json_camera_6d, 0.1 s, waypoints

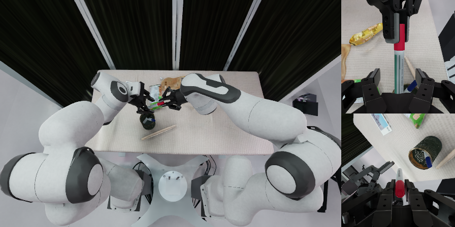R -39 -57 965, -78 22 59, 48 82 32, 16. L -100 -41 1004, 63 31 71, -2 92 -38, 59. Camera 1139, 1 -38 -93
{"right": {"position": [-0.039, -0.057, 0.965], "rotation": [0.407, -0.533, 0.742, 0.479, 0.816, 0.323], "gripper": 0.016}, "left": {"position": [-0.100, -0.041, 1.004], "rotation": [0.775, -0.226, -0.591, -0.020, 0.925, -0.380], "gripper": 0.059}}

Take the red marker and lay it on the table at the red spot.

{"right": {"position": [-0.038, -0.055, 0.966], "rotation": [0.408, -0.528, 0.745, 0.476, 0.819, 0.321], "gripper": 0.000}, "left": {"position": [-0.100, -0.041, 1.003], "rotation": [0.773, -0.227, -0.592, -0.020, 0.924, -0.381], "gripper": 0.059}}
